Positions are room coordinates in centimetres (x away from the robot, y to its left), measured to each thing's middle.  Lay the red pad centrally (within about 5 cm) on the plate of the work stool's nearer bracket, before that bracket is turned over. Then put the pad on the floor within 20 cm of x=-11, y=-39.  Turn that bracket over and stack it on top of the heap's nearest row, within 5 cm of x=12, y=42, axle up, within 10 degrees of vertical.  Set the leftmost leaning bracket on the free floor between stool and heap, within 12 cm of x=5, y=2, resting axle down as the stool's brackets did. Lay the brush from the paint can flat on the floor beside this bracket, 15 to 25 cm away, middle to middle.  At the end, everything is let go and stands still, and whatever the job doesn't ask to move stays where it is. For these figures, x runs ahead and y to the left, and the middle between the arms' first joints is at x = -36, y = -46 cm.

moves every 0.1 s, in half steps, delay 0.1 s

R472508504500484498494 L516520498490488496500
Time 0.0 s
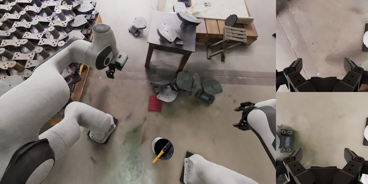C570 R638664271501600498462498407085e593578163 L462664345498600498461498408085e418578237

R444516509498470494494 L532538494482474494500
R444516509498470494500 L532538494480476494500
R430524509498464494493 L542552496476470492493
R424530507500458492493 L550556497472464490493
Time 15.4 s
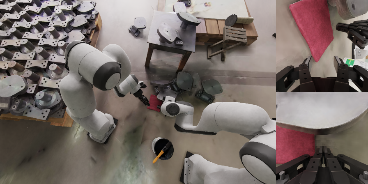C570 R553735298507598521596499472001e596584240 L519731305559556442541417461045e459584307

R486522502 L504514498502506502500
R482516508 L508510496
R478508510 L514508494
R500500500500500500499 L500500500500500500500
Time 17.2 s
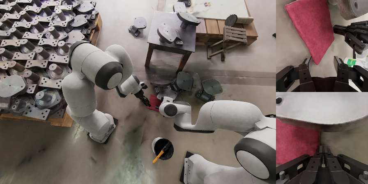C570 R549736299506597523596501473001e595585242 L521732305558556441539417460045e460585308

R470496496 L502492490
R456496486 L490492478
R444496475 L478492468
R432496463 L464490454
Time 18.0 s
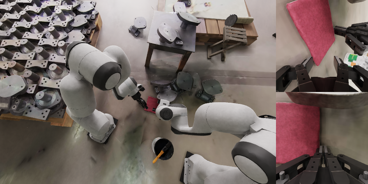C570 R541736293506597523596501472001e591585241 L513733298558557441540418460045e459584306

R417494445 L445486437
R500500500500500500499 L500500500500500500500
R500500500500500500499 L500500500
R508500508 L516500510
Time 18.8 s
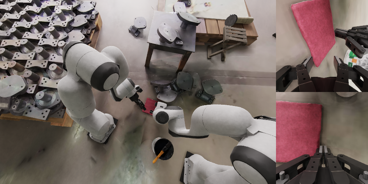C570 R538736290507597523596500471001e589585240 L511733298558557442540418460045e458583305

L510500504
L510500504
L508500502
L506500500
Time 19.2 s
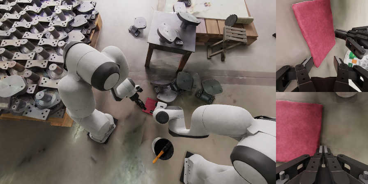C570 R539736290507597523596500471001e589585240 L511733298558557442541418460045e458583306

L506500500
L506500498
R492496502 L510496498
R486494504500498504499 L514494496
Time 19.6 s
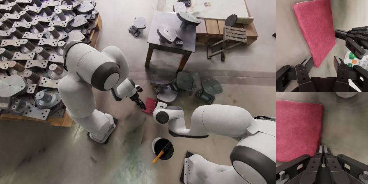C570 R539737290507597523596500471001e589585240 L511733298558557442541418460045e458583306

R480492506 L518490494498502498500
R472490508502498506499 L522486492
R468488504502498506499 L516486488
R464488502502498506499 L510486484
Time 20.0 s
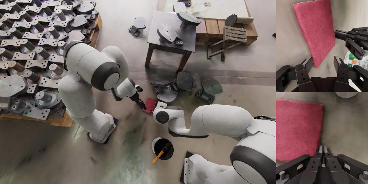C570 R539736290507597523596499472001e589585240 L512733299558557442541418460045e458583306

R456488496502498506499 L502484478
R448488493502498506499 L492484472
R438486487502498506499 L482482464
R430486481502498506499 L470482456
R422486477502498506499 L461482452
R420486477502498506499 L459482450
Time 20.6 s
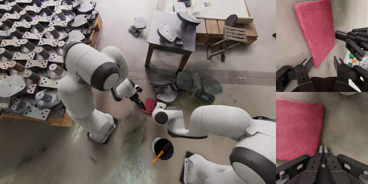C570 R536736288507597523596499472001e588585239 L509733297558557442542418461045e457583305

R420486479504500506499 L457482450498504494500
R422486483504502506499 L459482452498504494500
R430488489504502506499 L466482456498502494500
R436488495504504506499 L470482458498502494500
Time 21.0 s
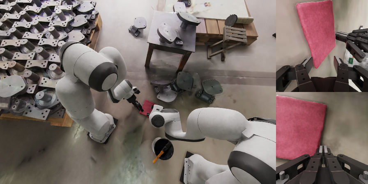C570 R531736284507597523596499474001e586585238 L504733294558557442542418461045e456582304

R450490501504504504499 L474486464
R464492504502504504499 L478488470500504496500
R480492504502506502499 L474488476
R492490500 L468490480500502498500
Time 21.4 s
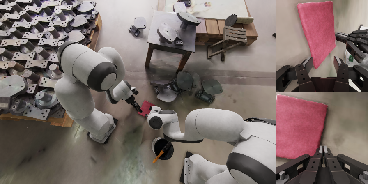C570 R529736282507597523596499474001e585585238 L503733293558557442542418461045e455581304

R498474498 L462476482
R506460496502504500499 L458462484
R506452498500492502499 L458454504
R512450498500478502499 L464446524
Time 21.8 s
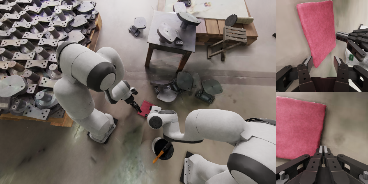C570 R528735283506597522596500474001e586584237 L500732293557558442542418460045e454580303

R516458498500466504499 L477450552498500496500
R518470496498456504499 L487456572496500494500
R518480492498466504499 L491468556496500496500
R514484494496464504499 L495476562494500496500
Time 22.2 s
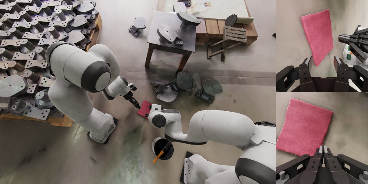C570 R528730284499598522600502492001e589583235 L499727303559557443540418459045e450579301

R510484494496460504499 L495480564494500498500
R508484492498468502499 L493486548492502498500
R508486494496464504499 L493488558492500498500
R506486492496460504499 L493488562492502496500
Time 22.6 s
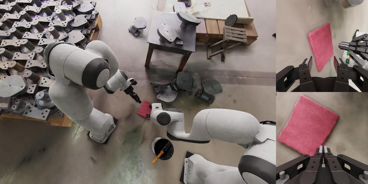C570 R528729285494598520599504510001e591582236 L501725312560557443540418460045e449580304

R506488492496466504499 L493490550492502498500
R508490492496468504499 L493490552492502498500
R508492492496470502499 L492492546492502498500
R506494490496472502499 L490490542492502498500
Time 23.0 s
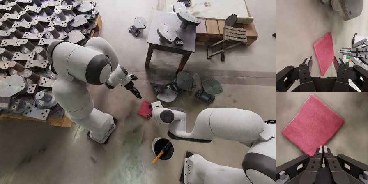C570 R528728286488598517596506528001e594582236 L502724322561555443539417460045e449582307

R504496490496476504499 L488490536492502498500
R502496490494468504499 L486492522492502498500
R502496490492458506499 L484492508492502500500
R500496492492450506499 L484492496494502500500
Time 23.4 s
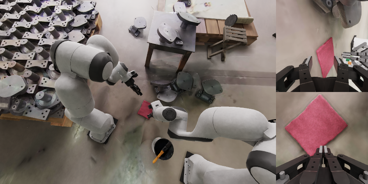C570 R527727286484598514590508543001e598583238 L503724327561554443538416461045e449583310

R502496494492446508499 L482490490494502500500
R502498494490446506499 L482490490494502500500
R502498494490446506499 L484488490494502500500
R498498496490444506499 L484490492
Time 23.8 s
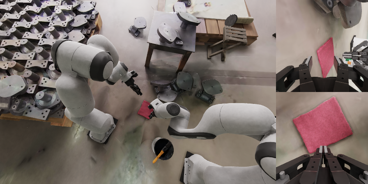C570 R528726287478597507575512566001e607585242 L502724327561554441538416462045e449584311

R494496500490444506499 L488492494
R490494500490444508499 L494494496
R488492500488444508499 L498494496
R488490500488444508499 L500496496
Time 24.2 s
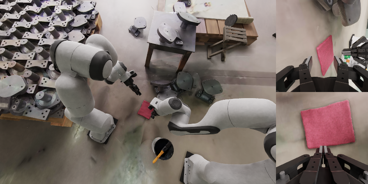C570 R528725288476597498553515584001e617590247 L501723327561552440538415464045e449584311

R488490500488444508499 L500496496
R490490498490460506499 L500496498
R492492496492476506499 L500496496
R494492494494488504499 L500498498
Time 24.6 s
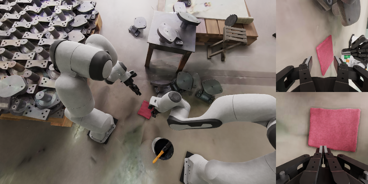C570 R527725289474596490533519593001e624595252 L501723327561553440538415464045e449583311

R498492492494494500499
R500492492496496498499
R502490492
R504492494
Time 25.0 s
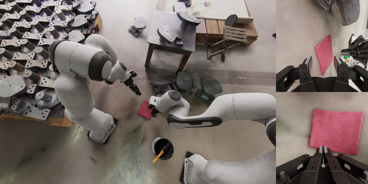C570 R526724289473596488530520593001e626597253 L501723326561553440538415464045e448583310

R504496496
R504500498
hold
hold
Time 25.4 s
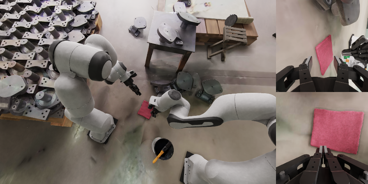C570 R527724288474596487530521593001e627597253 L501723326561553440538415464045e448583310

hold
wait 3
R500520496500512500499 L510508494502504500500
R498542494500522500499 L518514490
R496554492500528500499 L524520486502508500500
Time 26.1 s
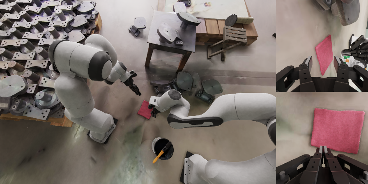C570 R527725288473595487533522592001e626598254 L501723326560552440538415463045e449583310

R496560490502530500499 L530526484502508500500
R494546492504522498499 L532530484502508500500
R496532498504514498499 L534532488502508500500
R500524502504508498499 L536534492502506500500
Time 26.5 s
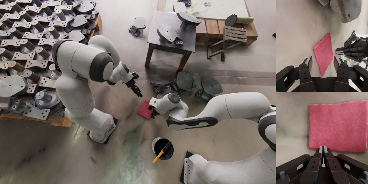C570 R526733286472595488542524588001e622599256 L504725322557553437536415461045e451584311

R502522506506506500499 L538534494502506498500
R504520506504506500499 L538534496
R502518504504504500499 L540534496500504498500
R502516500 L532530500
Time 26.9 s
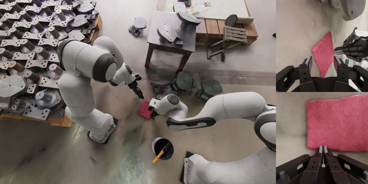C570 R527735286473595488543523587001e621600257 L507727319553554435535416460045e453586312

R506518498502504498499 L526524506
R512520494 L520518510
R518522492500504496499 L516514512502496496500
R522522490500504494499 L514512512502496496500
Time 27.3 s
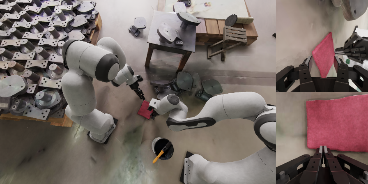C570 R527735286473596488542523588001e621600257 L509729318552554433535416459045e455587313

R526524486500504494499 L514512512502496496500
R532524484500504494499 L512512508
R538524482500504494499 L508510506
R538522480500504494499 L504508502
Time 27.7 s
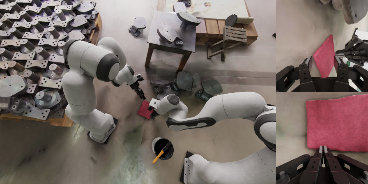C570 R527735286473595488543523587001e621600257 L510730320554553435535415460045e456588314

R542522478500504494499
R546522478500504494499
R546522476500502492499
R548522475500502492499 L500496500
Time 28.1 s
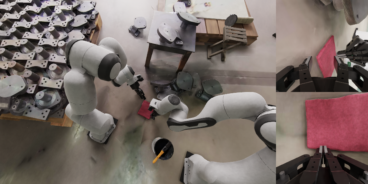C570 R527735285472595488543523587001e621600257 L511731320554553435534415459045e456589315

R546522478500502492499 L500496500
R544522478498502492499 L500496498
R540522480498502492499 L500496498
R536522482498502490499 L500496498
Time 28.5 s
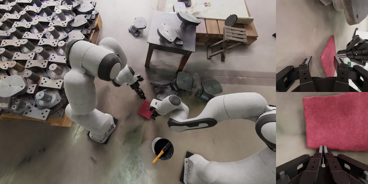C570 R528735285471595488543523587001e622599257 L511731320554553435534415459045e456589315

R536522482498502492499 L500496498
R536522482498502492499 L500496500
R536522482500502492499 L498496500
R536522482500502492499 L498496500
R536522482500502492499
R536522482500502492499
R536522482500502492499
R536522482500502492499
R536522482500502492499 L498500496
R536522482500502492499 L498500496
R536522482500502492499
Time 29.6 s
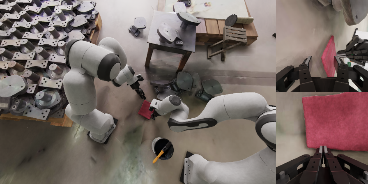C570 R528735285471595488543523587001e622599257 L511730320554553435534415459045e456588315

R536522482500502492499
R536522482498502492499
R536522482498502492499
R536522482500502492499
R536522482498502492499 L510500490
R536522482500502492499 L520502478
R536522482500502492499 L530502468
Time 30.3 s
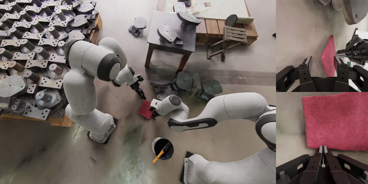C570 R528735285471595488543523587001e622599257 L511730319554553435534415459045e456588314

R536522482500502492499 L536504460
R536522482500502492499 L534502464
R536522482498502492499 L528502470502498500500
R536522482500502492499 L516500482502498500494
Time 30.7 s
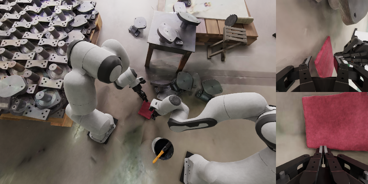C570 R528735285472595488543523587001e622599257 L517731313554553435534415460045e458588313

R536522482500502492499 L508498492500498500494
R534522482498502492499 L502492496500500500481
R534522484498502492499 L502486496500500500486
R520512490498502492499 L502482496500500500474
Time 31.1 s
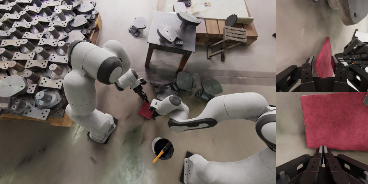C570 R528735285472595488543523587001e622599256 L517731313555554436535416459026e458587312

R508502496498502492499 L504478494498500498484
R506474496498502492499 L504474494498500500475
R504446496498502492499 L504470492496500500484
R508418496 L500472496498502500487
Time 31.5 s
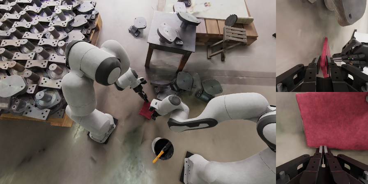C570 R528733284473595486544524587001e623598254 L518728313555553436535415459012e457586310

R518402496 L498472498498502500488
R528410494506500496499 L496474498498502500488
R536416484506500494499 L492468500
R538420474504500494499 L490460504
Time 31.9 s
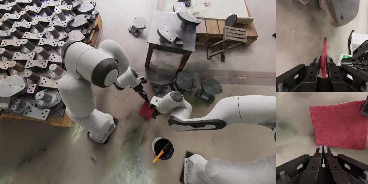C570 R528718284472595487544525586001e629593247 L518724312556553436534415460010e455583307

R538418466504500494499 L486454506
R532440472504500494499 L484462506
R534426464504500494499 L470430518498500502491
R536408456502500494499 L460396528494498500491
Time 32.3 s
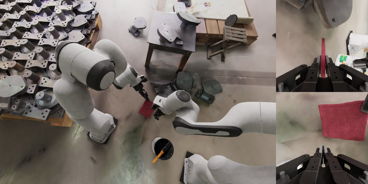C570 R531705281473595487544524587001e636587236 L518719314556554437535416459008e452580302

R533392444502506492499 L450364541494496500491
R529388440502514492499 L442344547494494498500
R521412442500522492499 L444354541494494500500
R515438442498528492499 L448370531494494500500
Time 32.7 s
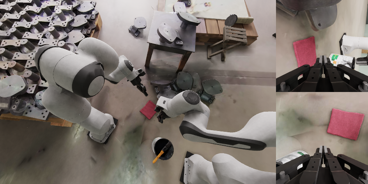C570 R534688274476597490546521586001e644585225 L514700321560552439534414462001e445575293

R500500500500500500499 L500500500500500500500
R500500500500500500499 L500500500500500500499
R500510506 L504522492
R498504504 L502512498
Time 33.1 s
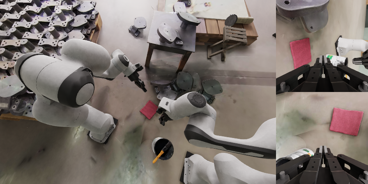C570 R535684272476596490548521585001e648586221 L512694322561552440535415462001e440572286

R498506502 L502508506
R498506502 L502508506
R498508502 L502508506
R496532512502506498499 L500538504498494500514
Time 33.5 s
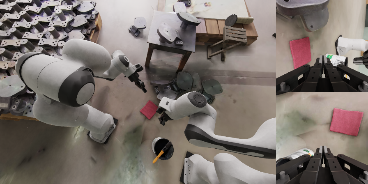C570 R535684272475596490548521585001e647586222 L512694322561552440535414462001e441573287

R496556522502510500499 L498566502498488500514
R494568528502512500499 L494580500498484500511
R494580530502514500499 L492596494498484500517
R494586530502514500499 L492602492498482502515
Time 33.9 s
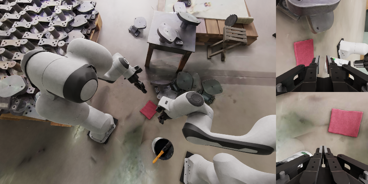C570 R534690275474596490551523583001e644585225 L512702323565552444538414465015e443574292

R494580528504514500499 L494592494500484502515
R496584528504514500499 L494594494500482502522
R496584530504516500499 L496596494500482502515
R496578528504514500499 L496590496500484500512
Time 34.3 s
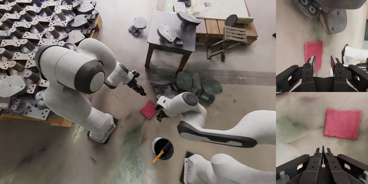C570 R533702279472596491555523580001e636584230 L510716322570552452543415470042e446577300

R496580530504516500499 L498564496500490500500
R496574532504516502499 L502540498
R496568532504516502499 L504518502
R496546528504512500499 L508506506
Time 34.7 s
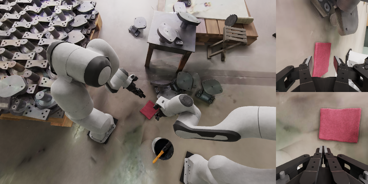C570 R533713282470595493560524577001e628584236 L509723321572552454545415473045e449580305

R496538526504510500499 L508502508
R496530524504510500499 L508502508
R498530524504510500499 L506502506
R498528520504510500499 L504502504
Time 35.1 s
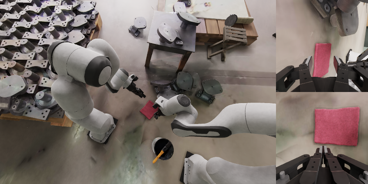C570 R532719285470595494562524575001e624586241 L510723321572553455545415472045e450581306

R498524518502508500499 L502504502
R498520516502508502499 L500504500
R496518514502508502499
R496520514502508502499
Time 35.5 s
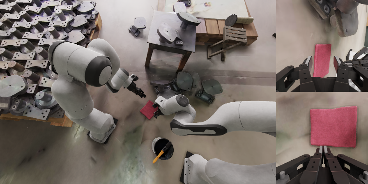C570 R532722286471595495564523573001e621587243 L510724322572552455544415472045e450581306

R494518512502506502499
R494514508502506504499
R494508506502504504499
R494504504
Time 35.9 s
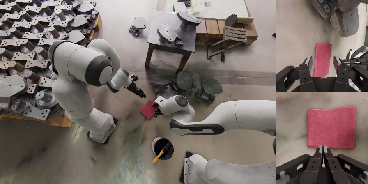C570 R532724287471596496565523573001e619587244 L510724322572552455544415472045e450581306

R496504504
R496502504
R496502504
R496502502
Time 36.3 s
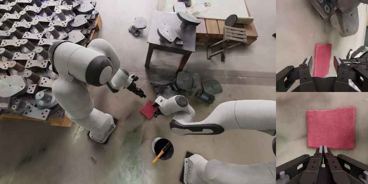C570 R532724288470595497565522572001e619587244 L510724322572552455544415472045e450581306

R496504500
R496502500
hold
hold
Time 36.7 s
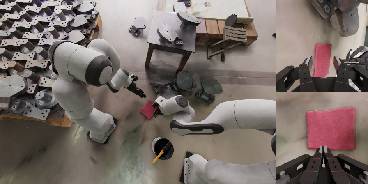C570 R532724288469595497566523572001e620588245 L510724322572552455544415472045e450581306

hold
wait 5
R502520498 L506504496
R502540498498498500499 L512508492
R500552500 L518514488
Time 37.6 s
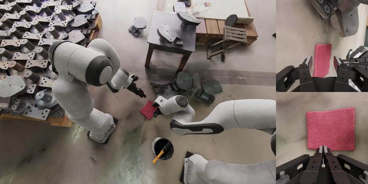C570 R532726288470595497565523572001e619589247 L511724322572552455544415472045e450581306

R498554500 L520520484
R494542502 L522526480
R494530502 L522528480
R496524502 L524530480
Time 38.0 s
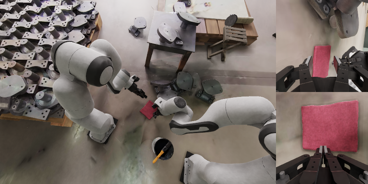C570 R532733287470595496565524572001e616592251 L513725320573552456544414473045e451582307

R498520502 L526530482
R500518500498500502499 L528530482500502504500
R502514498 L528530484
R506516494496500500499 L522524486
